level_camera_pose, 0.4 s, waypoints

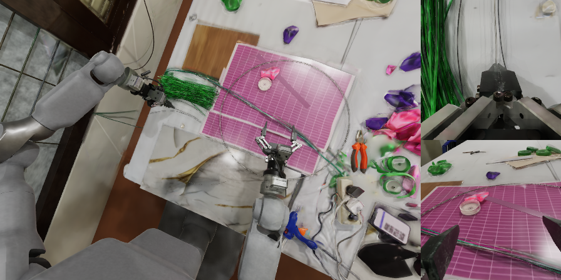R 120 666 122, 18 30 94, 98 1 -19, 88. L -313 756 232, 41 89 -21, -44 0 -90, 1. Camera 776, -19 98 11, 98 19 0
R530667281518530594598501481088 L422689308541589479456500410001

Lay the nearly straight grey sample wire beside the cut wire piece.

L426680307542588479455500411000
